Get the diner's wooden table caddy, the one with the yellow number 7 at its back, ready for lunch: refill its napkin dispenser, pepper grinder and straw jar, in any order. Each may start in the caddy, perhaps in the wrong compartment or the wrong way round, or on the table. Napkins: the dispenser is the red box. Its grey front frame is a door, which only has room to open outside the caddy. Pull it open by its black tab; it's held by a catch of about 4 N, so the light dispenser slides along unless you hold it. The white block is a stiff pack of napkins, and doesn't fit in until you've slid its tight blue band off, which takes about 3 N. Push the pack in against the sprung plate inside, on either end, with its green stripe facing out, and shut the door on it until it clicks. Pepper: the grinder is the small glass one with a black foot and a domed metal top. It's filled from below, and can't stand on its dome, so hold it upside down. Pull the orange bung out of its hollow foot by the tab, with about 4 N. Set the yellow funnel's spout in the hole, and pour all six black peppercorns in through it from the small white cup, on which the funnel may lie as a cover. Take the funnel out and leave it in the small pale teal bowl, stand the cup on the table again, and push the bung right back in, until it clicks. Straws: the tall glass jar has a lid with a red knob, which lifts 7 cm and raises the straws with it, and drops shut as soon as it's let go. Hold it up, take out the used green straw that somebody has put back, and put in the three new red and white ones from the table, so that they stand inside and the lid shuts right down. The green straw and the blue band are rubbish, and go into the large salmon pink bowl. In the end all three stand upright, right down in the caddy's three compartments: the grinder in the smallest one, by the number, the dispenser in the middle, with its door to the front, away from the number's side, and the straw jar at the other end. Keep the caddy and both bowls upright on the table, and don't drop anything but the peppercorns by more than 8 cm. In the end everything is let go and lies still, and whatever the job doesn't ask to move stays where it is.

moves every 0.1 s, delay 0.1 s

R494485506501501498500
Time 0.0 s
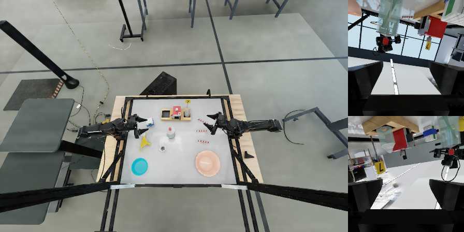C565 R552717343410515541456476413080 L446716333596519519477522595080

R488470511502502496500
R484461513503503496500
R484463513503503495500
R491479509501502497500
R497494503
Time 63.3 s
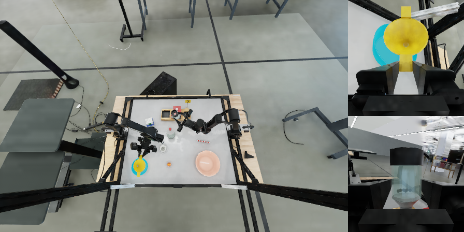C565 R497712351415486551553484583048 L434736278461555426419442501022

R501498498506496496490 L499512498
R501498499505497496490 L500510498
R500498499503498498490 L500507498
R500497499506496496490 L499503499500500500519
R501496498510494493490 L499501500500500501518
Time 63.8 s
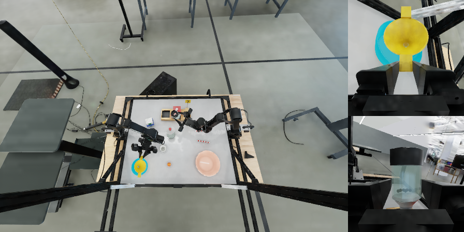C565 R497711351412487545547475585048 L434741277461555426418442501022

R501497499509495495490 L499497501500500501496
R501499499505497497490 L500494500500500500485
R501499499502498498490 L500494500500500500491
R500499499502498499490 L500494500
R500500499502498499490 L500495500
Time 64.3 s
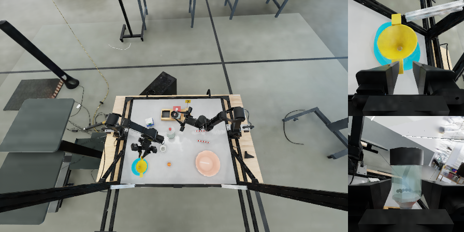C565 R497710350408489538539463584048 L434739277460554426419442501022

R500499500502499499490 L500495500
R501499500502499498490 L500495500
R500499500 L500495500
R500499499502499499490 L500495500
L500495500
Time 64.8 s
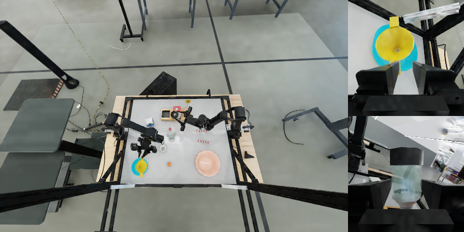C565 R497710350407490536537460584048 L434736277460554426419442501022

R500499499502499499490 L500495500
R500499499502498499490 L499495500
L500497500
R501499499505497496490
R501497498509494494490
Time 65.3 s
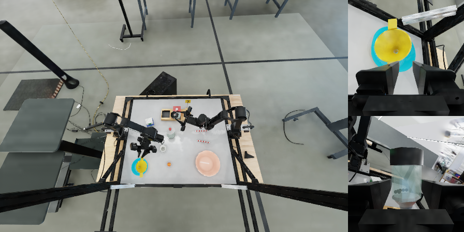C565 R497709350406490533534456583048 L434734277460554426419442501022

R501498499508495495490
R501500499503498498490
hold
hold
hold
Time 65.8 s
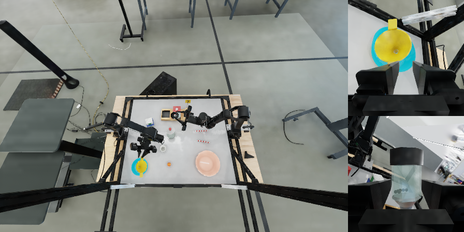C565 R497709350404493528527448581048 L434734277460554426419442501022

L501501500501501498500
L505503500501505495500
L511505500502510489500
L517508499503516483500
L522510498504521479500
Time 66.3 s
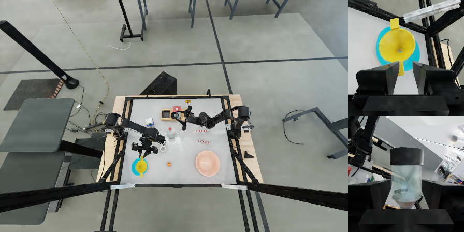C565 R497709349404493528527449581048 L437736277459560431414450508022

L528512498504524476500
L532513498504528474500
L536514497505531473500
L540513495506534472500
L542512493506535473500
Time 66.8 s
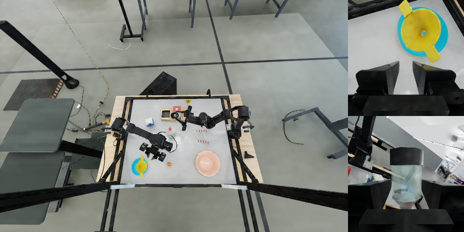C565 R497709349404493528527448581048 L453742275462581455414487549022

L542510492507536474500
L542508491508536475500
L541506490508534477500
L538504489509532480500
L535502489509529482500
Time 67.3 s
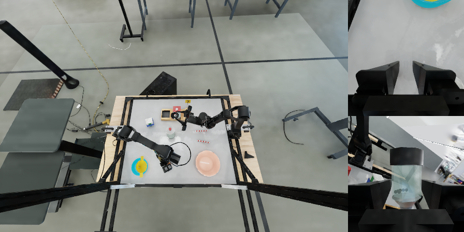C565 R497709350404493528527448581048 L473746270481597483458508590022

L530501490508525485500
L523500491507520488500
L517499493505514492500
L510499495503508495500
L504500498502503498500
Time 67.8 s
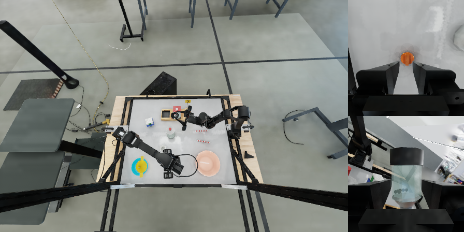C565 R497709350404493528527448581048 L484747265498600497494502600022

hold
hold
hold
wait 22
L500505502
L500508503
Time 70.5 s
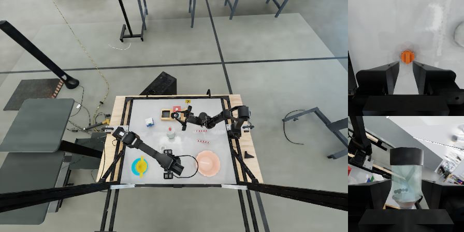C565 R497709350404493528527449581048 L485747265498600499496501600022

L500510502
L500510500
L500508499
L500508500
L500507500
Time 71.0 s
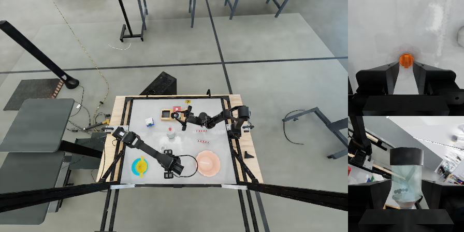C565 R497709350404493528527449581048 L485752266499600499495501600022

L500504500
L499503500
L500503500
L500503500500500500478
L500501500500500500478
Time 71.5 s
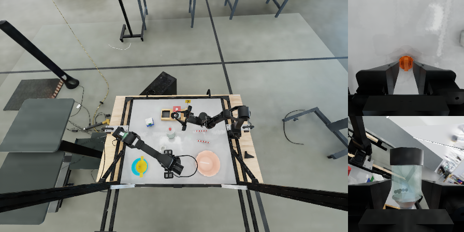C565 R497709350404493528527449581048 L485753266499600499495501600016

L499501500500500500490
L499501500500501500495
L499501501500501500495
L500500501500500500495
L499491501
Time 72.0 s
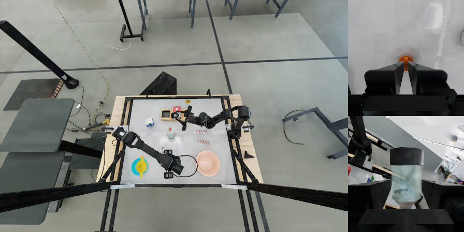C565 R497709350404493528527449581048 L485753266499600499496501600006

L499480500
L501484500
L501493500
hold
hold
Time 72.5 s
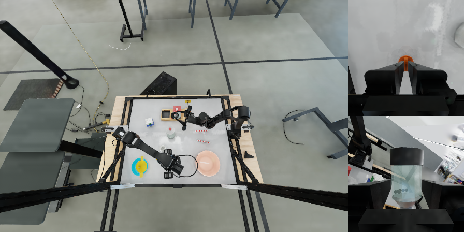C565 R497709350404493528527449581048 L484749266499600499496501600006

L500498499
L500498499
L501498500
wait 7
L509487514501497497495
L529454552505490488495
L543411602511481478495
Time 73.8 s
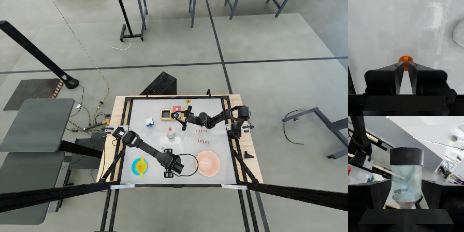C565 R497709350404493528527449581048 L487745270503600500493501600006

L528434577509486484495
L513424593511483483495
L496404619516477479495
L495426592512481484495
L481440575511483488495
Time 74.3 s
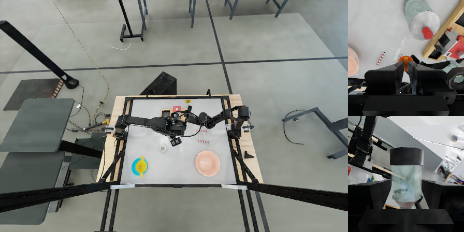C565 R497709350404493528527449581048 L497702321532591527459487590006

L480458551508489492495
L486471538505491494495
L496492509502498499495
L500502497
hold
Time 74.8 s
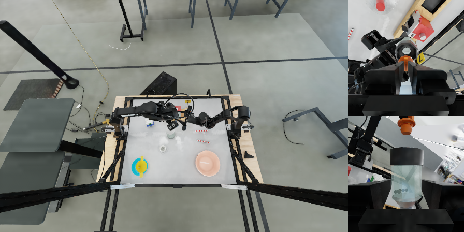C565 R497709350404493528527449581048 L492688337536585539447484583006

hold
L501501501
L502503502
L502505503
L502505502
L501504502
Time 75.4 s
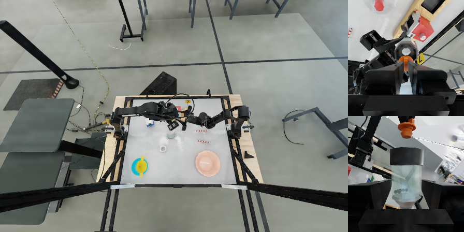C565 R497709350404493528527449581048 L492690338535585539447484583006

L502504502
L502505502
L502505502
L502504502
L501504502
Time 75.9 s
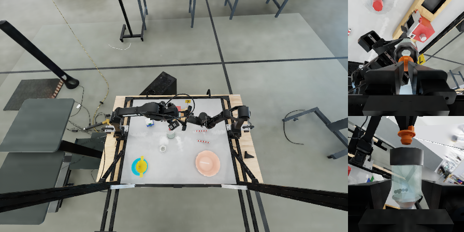C565 R497709350404493528527449581048 L493692339535585539447484583006

L501503501
hold
hold
hold
hold
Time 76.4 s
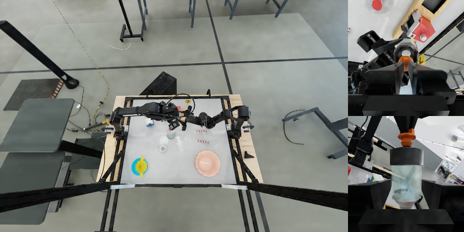C565 R497709350404493528527449581048 L494692339536585539447484583006

hold
L501505502
L502507503
L503507504
L503506503
L503506502
L503505502
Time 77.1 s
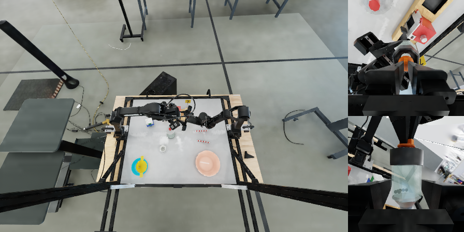C565 R497709350404493528527449581048 L495696340535585539447484583006

L501503502
L501503503
L502504502
L502503501
L501502501
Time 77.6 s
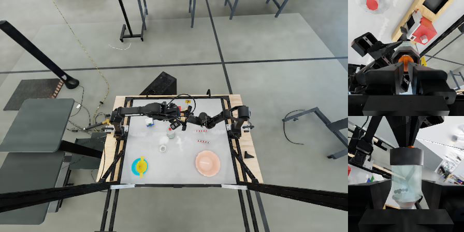C565 R497709350404493528527449581048 L496698342535585539447484583006

L501503502
L501503502
L501503501
L502504502
L501503502
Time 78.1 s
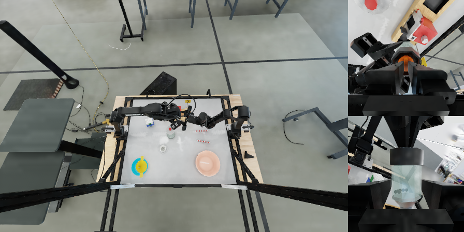C565 R498709350404493528527448581048 L496699342536585539447484583006

L501504501
L502504502
L501503501
L502504501
L502505502
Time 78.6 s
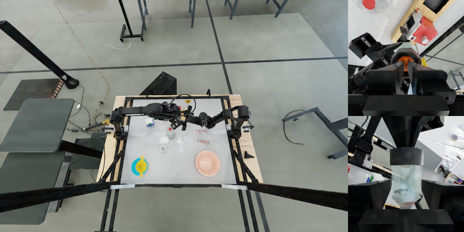C565 R498709350404494528527449581048 L497700343536585539447484583006

L502504502
R499498500 L501503501
R499498499 L501502500
R499497499 L501502500
R499497499
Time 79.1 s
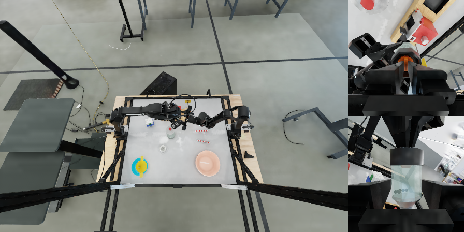C565 R498710350404494529527448581048 L497701343535585539447484583006

R499497499
R499497499
R499498499
R500497499
R500497499 L500500500
R499498499 L499499499
R499498499 L500499499500500500514
R500498499 L501500499500500499514
L501501500500500499511
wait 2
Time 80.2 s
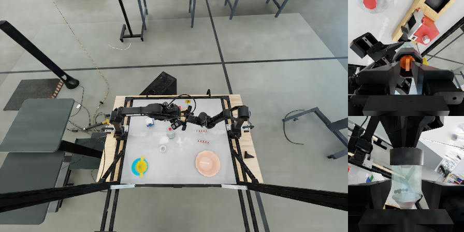C565 R498709350404494528527449581048 L497700342537585539448484584018

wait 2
L495491496
L491482492
L494472493
R500502501 L498468496
R500502501 L500479499
